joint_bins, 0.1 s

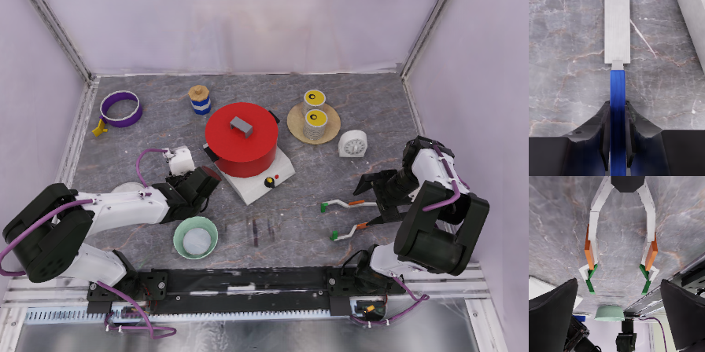R joints -24 83 49 -63 -10 55, 185 -327 76, -4 20 -98, -98 -19 0, 87. L joints -46 85 35 -11 -46 -50, 268 168 49, 75 23 -61, 28 -96 -1, 14. Camera -150 -31 903, 47 -2 -88, -2 -100 1

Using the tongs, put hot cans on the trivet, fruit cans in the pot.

128 128 128 128 128 128 255 128 130 126 133 128 129 0
